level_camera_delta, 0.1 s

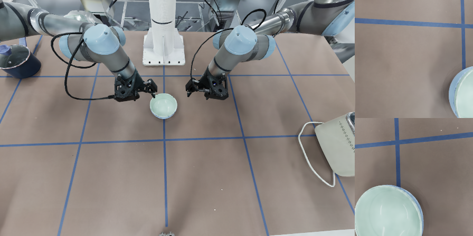R -118 579 363, 25 97 1, -97 25 -4, 88. L 120 573 373, -25 97 -1, -97 -25 -4, 88. Camera 708, 5 91 42, 100 -5 0

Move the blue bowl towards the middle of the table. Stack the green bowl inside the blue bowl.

R492482499500500500501 L500500500500500500499
